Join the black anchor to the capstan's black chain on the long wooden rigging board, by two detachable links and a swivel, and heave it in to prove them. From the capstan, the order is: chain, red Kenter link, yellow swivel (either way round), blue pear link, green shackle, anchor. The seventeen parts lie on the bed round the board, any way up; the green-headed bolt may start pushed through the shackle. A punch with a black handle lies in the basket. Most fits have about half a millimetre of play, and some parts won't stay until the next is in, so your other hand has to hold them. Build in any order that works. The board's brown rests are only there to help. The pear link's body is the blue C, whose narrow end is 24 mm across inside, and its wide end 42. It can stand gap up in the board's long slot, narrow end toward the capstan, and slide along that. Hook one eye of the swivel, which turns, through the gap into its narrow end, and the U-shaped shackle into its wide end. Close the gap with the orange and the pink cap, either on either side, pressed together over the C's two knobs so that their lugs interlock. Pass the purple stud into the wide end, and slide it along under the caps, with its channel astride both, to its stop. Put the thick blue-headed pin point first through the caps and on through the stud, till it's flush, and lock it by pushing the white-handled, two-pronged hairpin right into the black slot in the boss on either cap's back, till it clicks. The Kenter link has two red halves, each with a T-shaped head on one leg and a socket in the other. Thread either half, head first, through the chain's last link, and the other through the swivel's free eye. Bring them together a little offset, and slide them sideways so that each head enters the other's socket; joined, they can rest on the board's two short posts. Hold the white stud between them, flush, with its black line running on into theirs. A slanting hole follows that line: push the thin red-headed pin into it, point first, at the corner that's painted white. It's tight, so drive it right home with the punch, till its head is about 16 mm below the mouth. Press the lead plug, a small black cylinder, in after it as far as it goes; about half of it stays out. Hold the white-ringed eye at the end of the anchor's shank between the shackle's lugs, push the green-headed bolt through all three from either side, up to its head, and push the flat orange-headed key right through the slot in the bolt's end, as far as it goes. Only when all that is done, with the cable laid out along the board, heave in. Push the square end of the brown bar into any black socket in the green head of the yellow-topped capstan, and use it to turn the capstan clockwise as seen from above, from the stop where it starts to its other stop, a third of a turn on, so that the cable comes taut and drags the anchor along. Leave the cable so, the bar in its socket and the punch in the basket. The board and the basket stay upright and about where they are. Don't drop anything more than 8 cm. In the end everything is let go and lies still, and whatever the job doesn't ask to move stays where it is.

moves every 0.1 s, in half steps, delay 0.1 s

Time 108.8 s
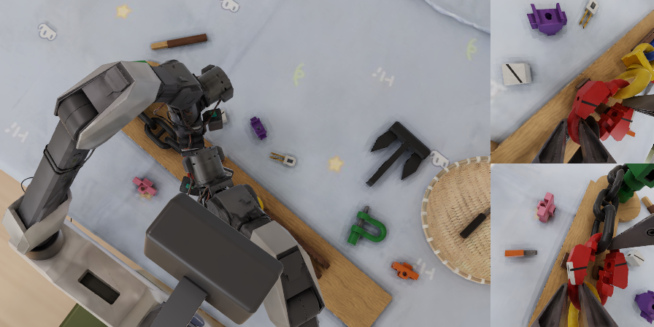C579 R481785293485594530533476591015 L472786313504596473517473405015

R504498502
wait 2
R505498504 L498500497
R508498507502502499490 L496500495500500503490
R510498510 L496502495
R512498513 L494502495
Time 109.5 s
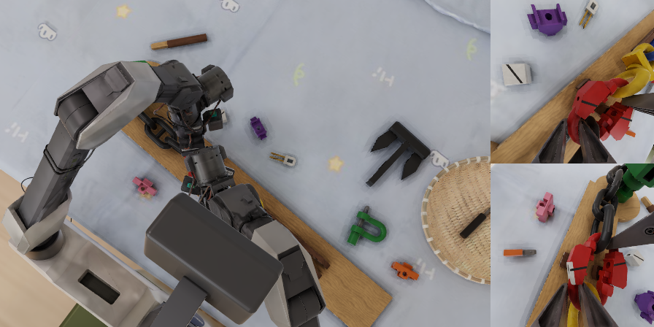C579 R481785293484594530533476592015 L472786313505596473517473405015

R513496515502504499490 L492502493498500504490
R512492516504506499490 L489502488496502505490
R511492515504506499490 L489502488496502505490
R509494513504506499490 L491502491
R508494511504506499490 L490502493
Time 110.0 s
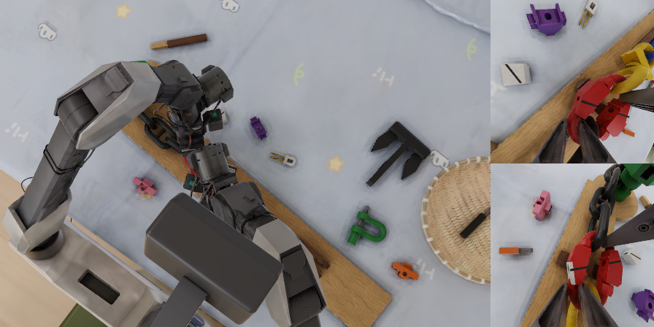C579 R482785294485594530533476591015 L472786313505596473517472405015

R505496506502504499490 L494502495498500504490
R502498503 L496500498500498503490
R501498502500502497490 L497500500
R500500500 L497500502500498500490
L497500502
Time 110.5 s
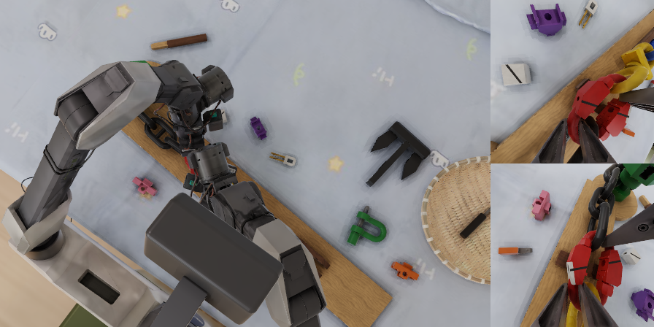C579 R482785294485594530533476591015 L473786313505596473516473405015

hold
hold
hold
hold
hold
hold
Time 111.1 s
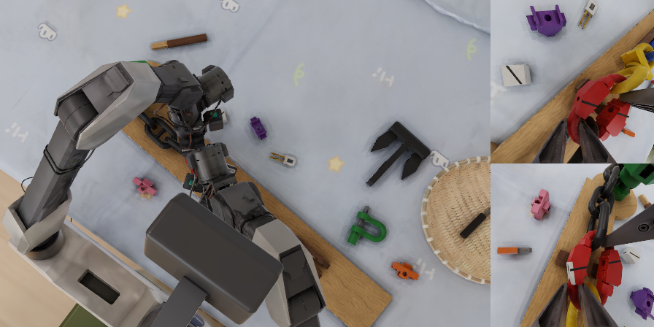C579 R482785294486594530533476591015 L472786313504596473517473405015

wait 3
R498500501500498503490 L496502495
R498500501 L494504492500500503490
R498502501502500503490 L494506492
R500502500 L495508494500502503490
R500502497 L495508494
R500502497 L495506494
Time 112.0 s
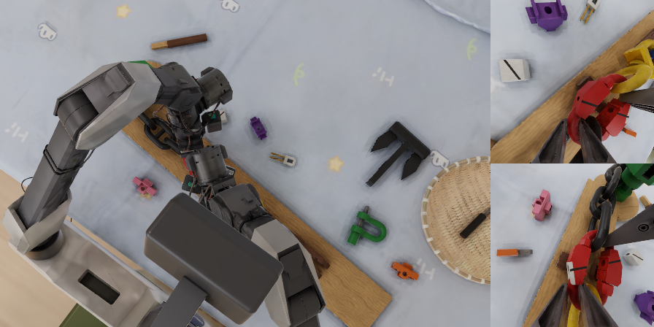C579 R481786294485594531533475591015 L471787312503596474518473405015

R500502497500500503490 L495508494500500503490
R499504496 L495508494
L497506492
L498504494
L499504496
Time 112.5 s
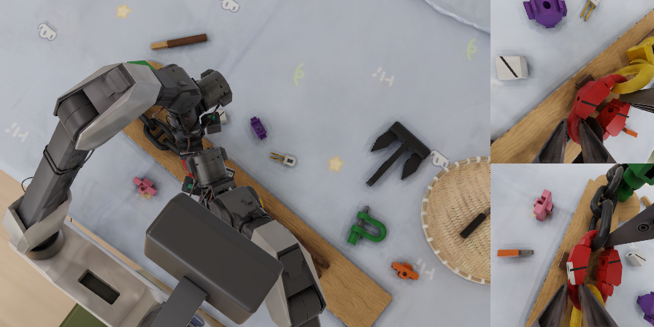C579 R481787293484594531533475591015 L471787312503597474518474405015

L498504497
L498504497
L498504497
L498504497
L498504497
L498504497
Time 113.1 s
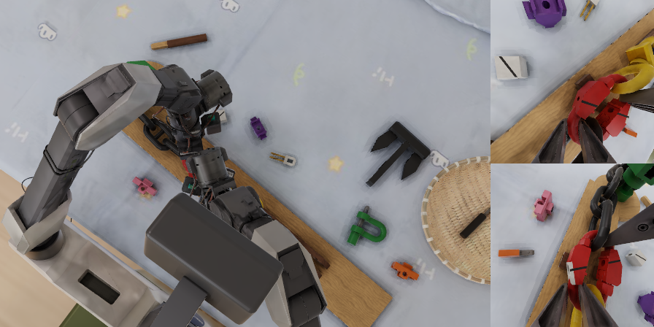C579 R481787293483594531534476591015 L471787312503596474518474405015

L499504498
R500500500500500500514 L502500499500500500514
R497500500500500500507 L504494502500500500506
R496500498 L507494502
R494504495 L510494507
R495494489 L509482513504500495500
R498484484 L510470517504500495500
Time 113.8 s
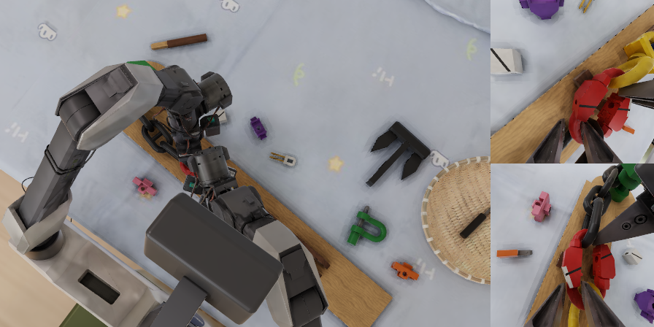C579 R481785294483593532535475590022 L469787310500596472519472406021

R499470481 L510458520505500494500
R498464477 L513450525506500491500
R493466478 L515452524506500491500
R493472480 L514458522504500492500
R491488484 L512472516505500494500
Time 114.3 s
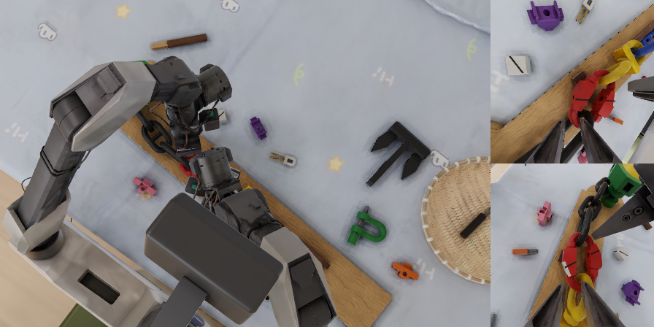C579 R483777292484593533536474590022 L469779312499596471518472406021

R491500487 L512482516505500494500
R491508487 L512488513505500494500
R489508488 L511490512505500494500
R489508488 L511490512505500494500
R490506490 L510490510504500495500
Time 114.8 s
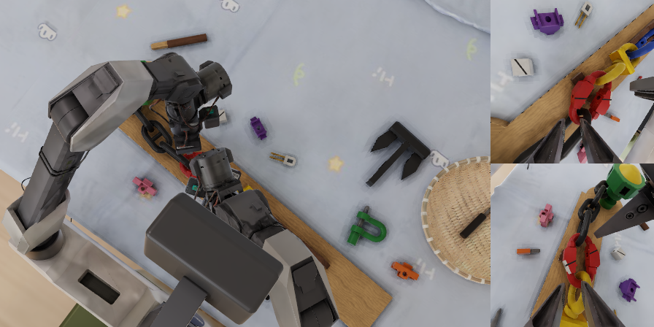C579 R483776291483593533536475590022 L470778312500596471518472406021

R491506491 L509492509504500495500
R495506494 L505496506
R496504495 L502498503
R498504497
hold
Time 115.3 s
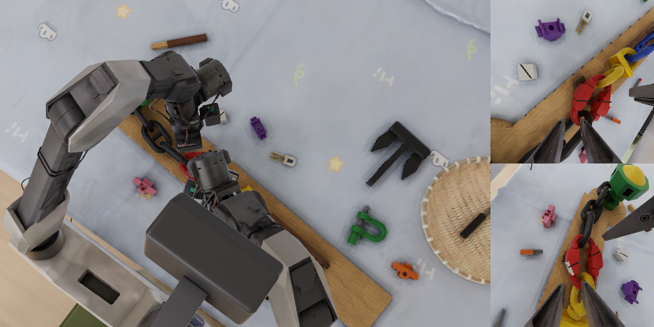C579 R482776290483593532535475590022 L471777313502596473518473405021

hold
hold
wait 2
R510496497498510501500 L492488503504494499500
R520494497495520504500 L484476505510486497500
R535490497494532505500 L472458506516480495500
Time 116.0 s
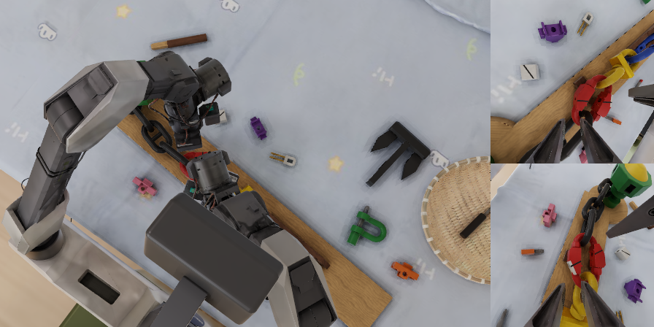C579 R483777289484594531540478589022 L470776314504597477521476405021

R546484499492540506500 L466446505520476493500
R558484495490550507507 L458428506526468488500
R564486493491558509507 L451418508529464486500
R572486490489564508508 L451412508529462482500
R576486489489568508500 L451412508529462479500
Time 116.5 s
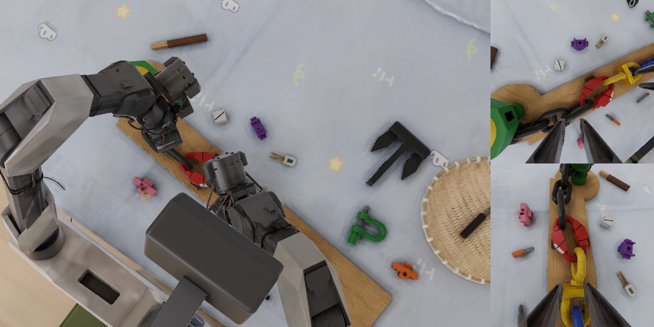C579 R495775286491596526578490562030 L460760317515599500547493412021

R577488491491568509506 L456424507526466481500
R577490486491570509500 L462434506521470482500
R577490486490570507506 L472452503515478487500
R577490486492568506500 L477464502510484490500
R576492489492570506506 L487480499505492494500
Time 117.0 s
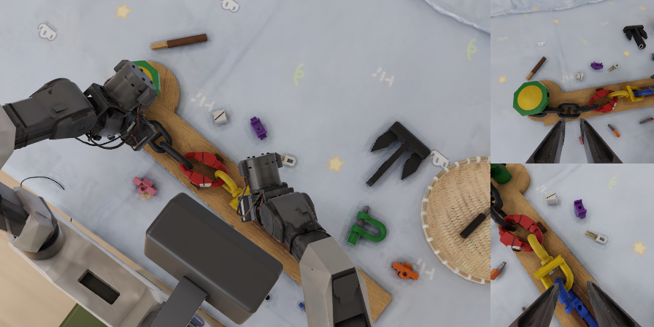C579 R512774283498598520600501504039 L452746318525594521566499425021

R577494486492572506500 L494492499
R575496487495570506506 L497500500
R575496487495570504505
R574496486495570504507
R572496490497570502505
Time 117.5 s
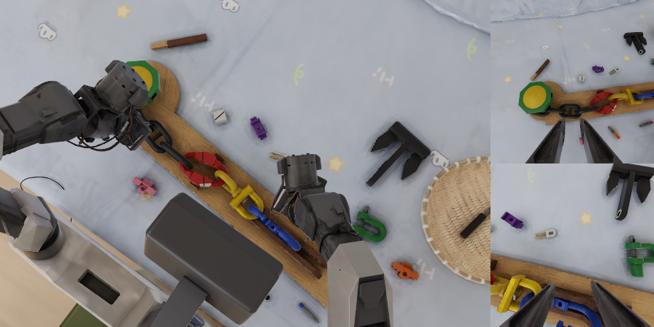C579 R530775279505599512582503443049 L451745319526594522567499426021

R573498489498572501506
R573500489498572501500
R572502487498570501506
R572504487498570501500
R573504489499572498506
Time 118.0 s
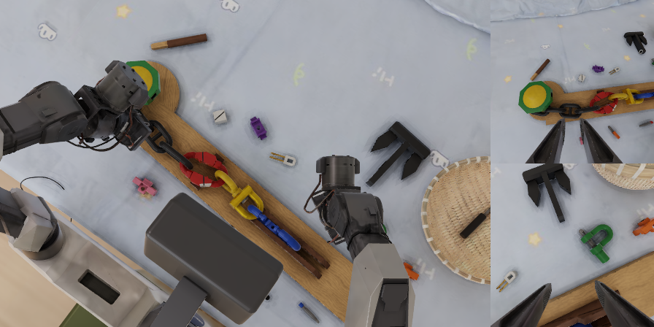C579 R547777275509600504531501405058 L451745318526594522567499426021

R573506489499572498500
R569508489500566497506
R565512487499562496500
R555510490500554497500
R547510493500546497500
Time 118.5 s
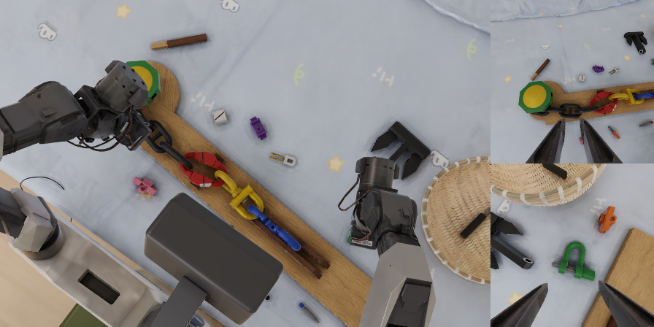C579 R562779271512599497473501404066 L451745318526594522567499426021

R536510496500536497500
R530512498499526498500
R519508499500514500500
R510502500500506500500
R504498502
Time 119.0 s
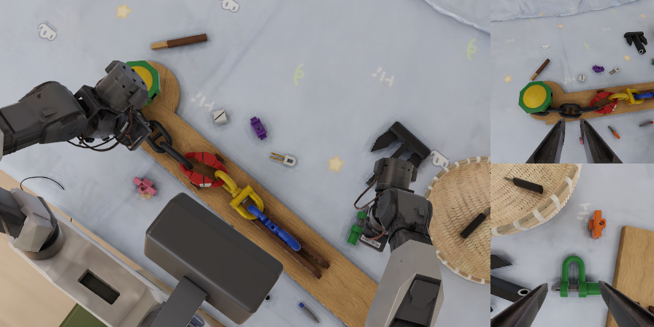C579 R568781270512599494456500410066 L451745318526594522567499426021

R504498502
R504498502
R504498502
R504498502
R504498502
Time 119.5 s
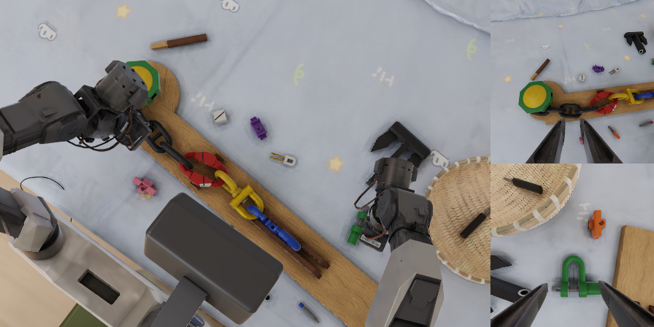C579 R568781270512599494456500410066 L451745318526594522567499426021

hold
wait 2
R502514499
R502528496
R501542492
R499548488
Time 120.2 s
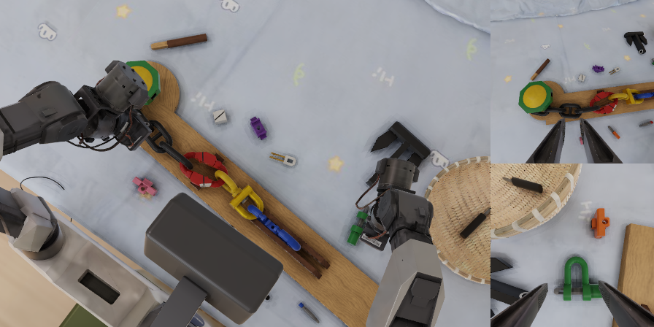C579 R569784270513599496454502411066 L451745318526594522567499426021

R500548490
R500548490494500502500
R501544492
R501542492
R500526493
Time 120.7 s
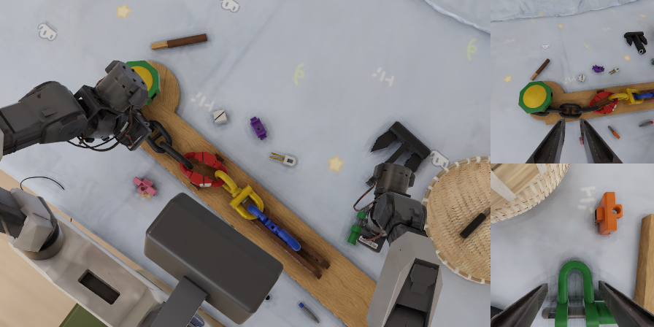C579 R570794270512599494454500411066 L451745318526594522567499426021

R498510494
R498502497500498500460
R499502498500498500460
R498502497500498500460
R498500497500498500460
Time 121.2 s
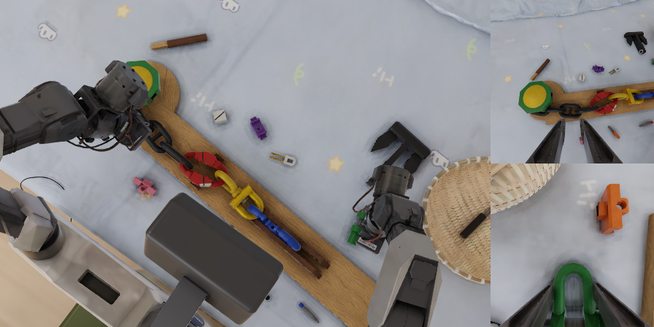C579 R570796269512599494454500411047 L451745318526594522567499426021

R499500498500498500460
R499500498498498501460
R498488501
R500474503502500499490
R500460507
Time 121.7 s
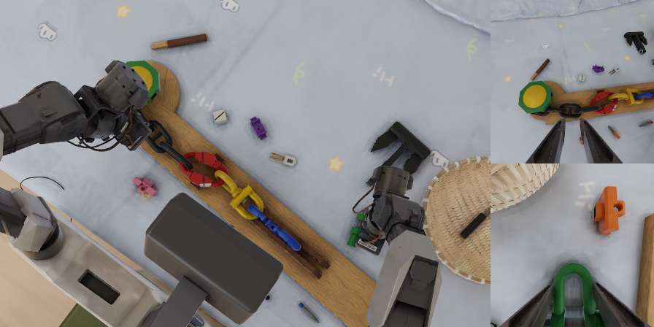C579 R569795268512599492455498411047 L451745318526594522567499426021

R499450508
R501452512
R503458510
R501474509
R500486510
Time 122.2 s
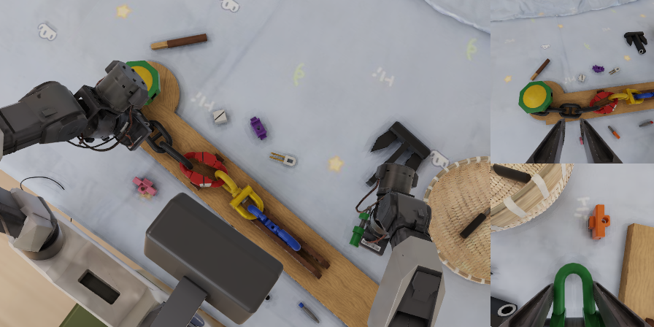C579 R569787268511599493455499411047 L451745318526594522567499426021

R500492507
R499494506
R499494506
R499494506
R501494504
R502496503
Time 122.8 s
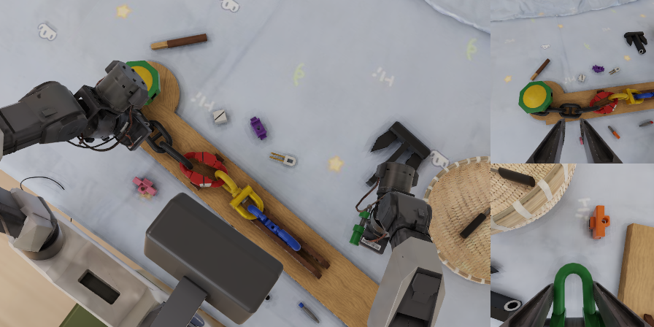C579 R569786269512599494455500411047 L451745318526594522567499426021

hold
hold
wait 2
R486488501501502504490 L516500488496498495500
R470478502504502509490 L532500476492498489500
R451458511509504513490 L553498464486500481500
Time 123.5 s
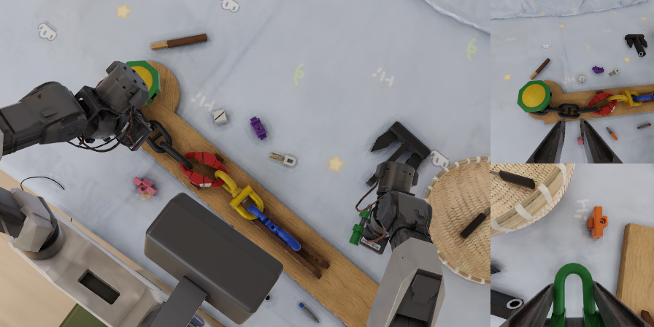C579 R567784269510599495454500411047 L453745317529593521569495428021

R441444511511506515490 L564500456482498479500
R423430514513504521490 L583498444474498474500
R413418519515506524490 L599496432468500469500
R407412518513506525490 L609494425463500470506
R407410518512506526490 L613494420460500472506
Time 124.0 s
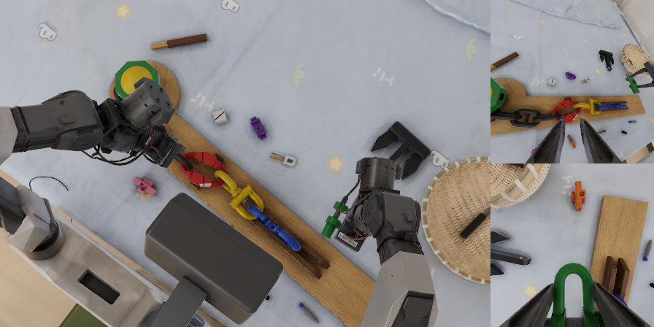C579 R547767272491600503448498415047 L474743303551586500568460438023

R420424516509504526490 L614496419457502475505
R432438515508502521490 L614498419456504477500
R450456509503502515490 L609500425455506483500
R459466508502502513490 L605500426456508487500
R479484505500502507490 L591504438464506492500
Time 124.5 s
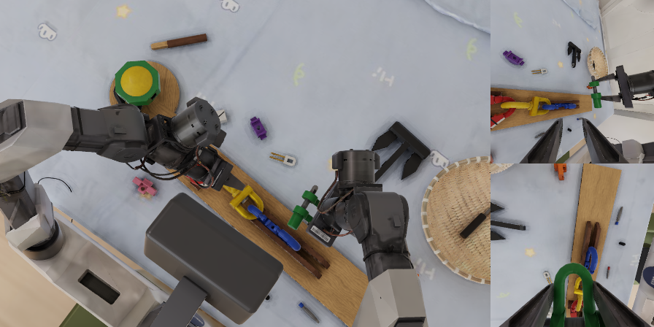C579 R532752275475596509445493417047 L501740284566568468556427461027

R491498501 L577504446468508494500
R497504500 L558504458475506496505
R497504500 L548504470483504497505
R497504500 L526502481492504499500
R496504501 L511500495
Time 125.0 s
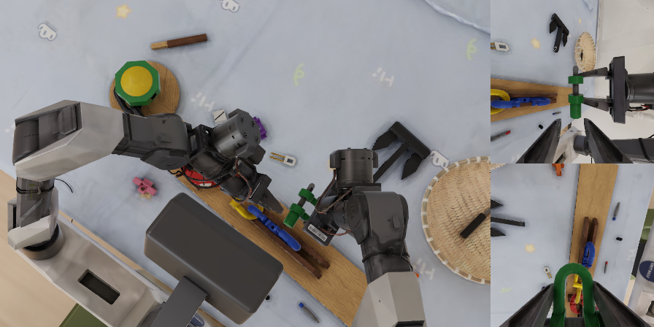C579 R531751275474596509445493417047 L514741275566558453553419474031

R497504502 L503498498
R498502501 L504496499
L503498500
hold
hold
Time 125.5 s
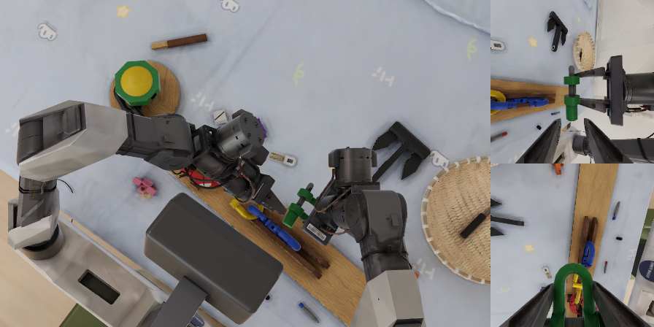C579 R530752275474596509445493417047 L515741275567558453552419474031

hold
L508508494
L513518488499500498500
L510516490
L507518490
L509516491500500500500
L510516490
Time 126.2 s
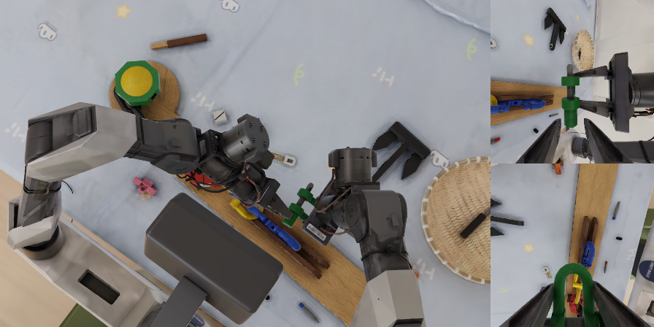C579 R530752275474596509445493417047 L518743273568556452550417475031

L507514492500500500500
L507512492
L507512492
L509512491
L510510493
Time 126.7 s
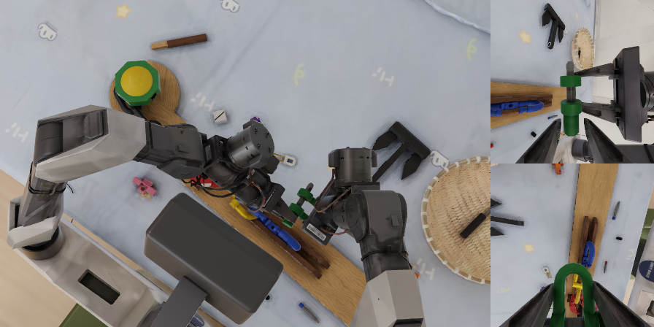C579 R530752275474596509445493417047 L520745271568556452550417475031

L506506495
hold
hold
hold
hold
L500500500500500497469
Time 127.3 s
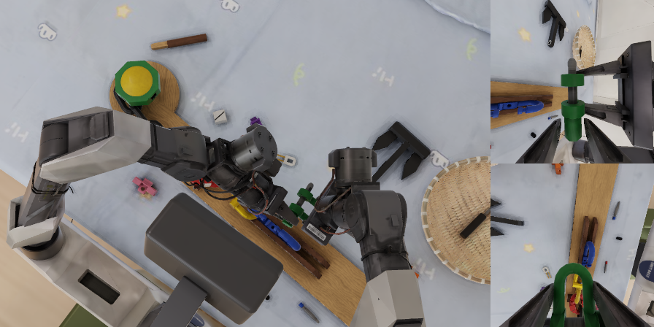C579 R530752275474596509445493417047 L521746270567556452551418475031

L500500500500500497469
L500498500500500500481
L500500500500500500481
L499500498500500500481
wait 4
L494500492
L487500485
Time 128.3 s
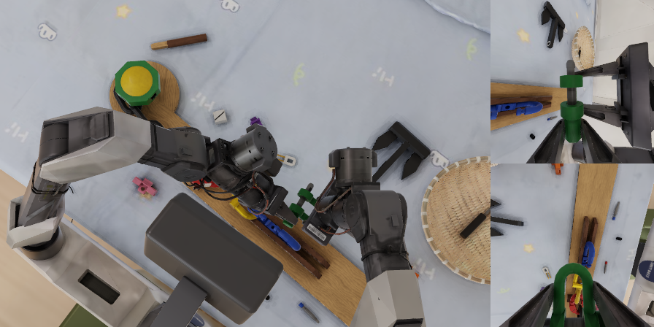C579 R531752275474596508445492417047 L521746270568555452550417475020

L483498480
L483498477
L485498479
L485498479
L485498479
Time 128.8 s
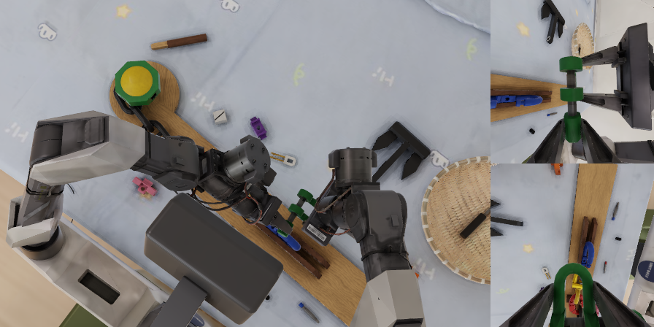C579 R530752275474596508445492417047 L517746265568556453550417475020

L485498479
L485498479
L485498479
L485498479
L485498479
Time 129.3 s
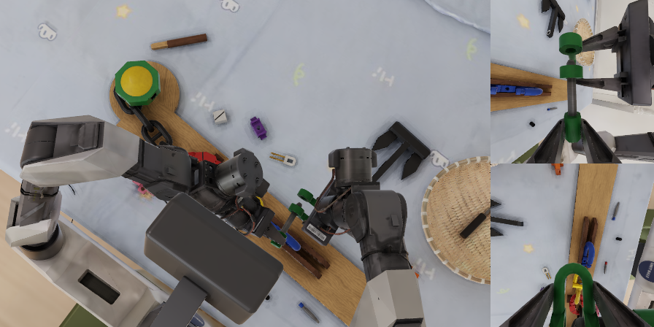C579 R531752275474596508445492417047 L515746260568556452550417475020

L484498482
L487498485
L491498487
L492498489
L492494489
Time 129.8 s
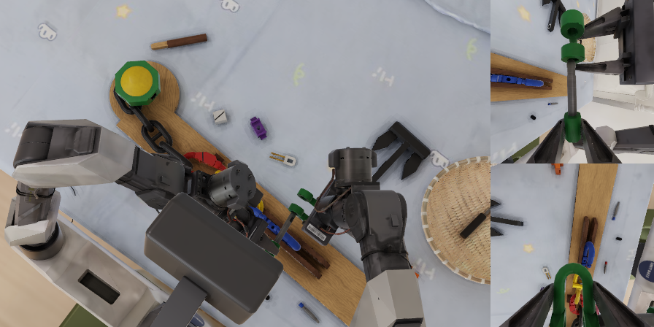C579 R530752275474596508445492417047 L512746256567556452550418474020

L492494489
L495494494
L499496498
L501496502
L500496503
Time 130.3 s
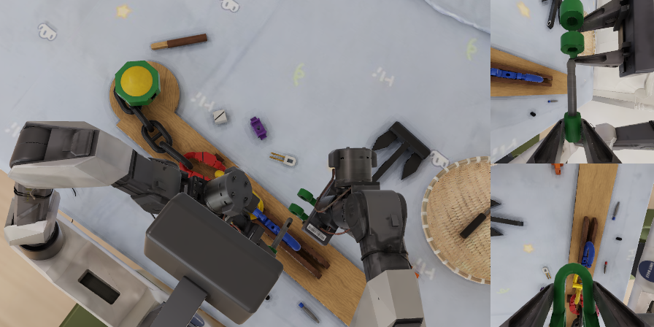C579 R530752275474596508445492417047 L510745255568556452550417474020

L500496503
L502496503
L501498502
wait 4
R501492484502494499490 L484494509503500500490
R502484469503490498490 L470490517508498501490
R504470448505484496490 L452484533516496501490
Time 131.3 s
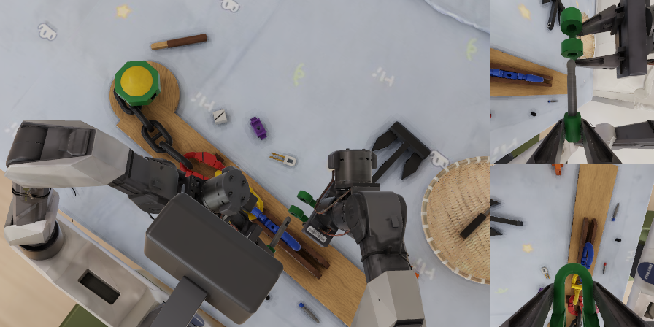C579 R530752273474596507448492415047 L508745256568557454551418473020

R504460435506478495490 L440480544518496501490
R505456422507464492490 L426476561525496504490
R503456416509452491490 L418476577534494505490
R500462418510444490490 L413474591536494506490
R499466424510438490490 L409474596538496507490
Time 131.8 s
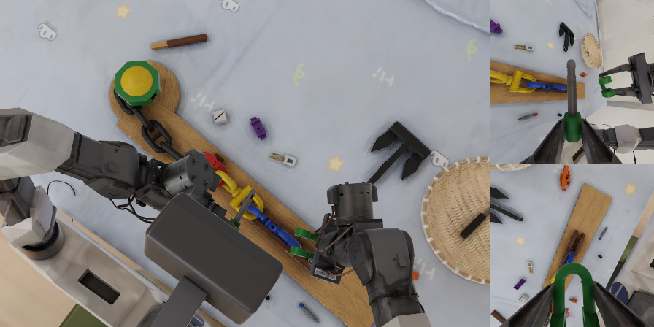C579 R530744255478597504483500401047 L490742271565571472555431454020

R498472432509436491490 L407480600538496512490
R496478441509436491490 L407484600539496516490
R495484452509436491490 L411488602539496519490
R494490458507436492490 L411488602538498522490
R494496468507436492490 L415496601536498526490
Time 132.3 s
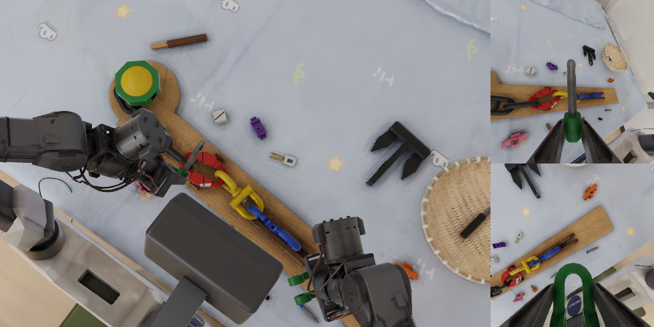C579 R528739241484599499543506410047 L466740296551586499563462433020

R492500471505436494490 L420502598534498530490
R490504480504436492490 L435510584527500530490
R491510487501436492490 L447514573521500529490
R488516497502434493490 L472520557516500525490
R485520503500434493490 L493524545510500520490
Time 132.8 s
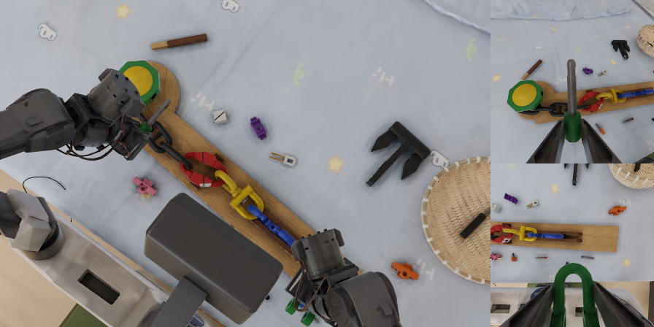C579 R526741237492600496590506456047 L451743316529593521567496426020

R484524512500436493490 L501518522503502510490
R483528520501436494490 L501508509
R481532529499436496490
R482534533498434494490
R480542544497436492490
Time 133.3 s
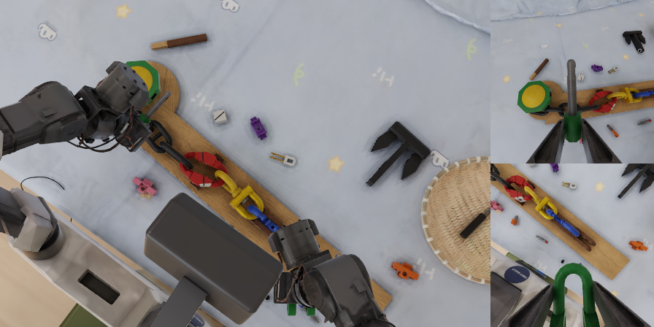C579 R522747242498600494599502510047 L451745318526594522566499425020

R479546550497436492490
R476554562495436494490
R475560568494438495490
R478566578494448495490
R483568582492456493490
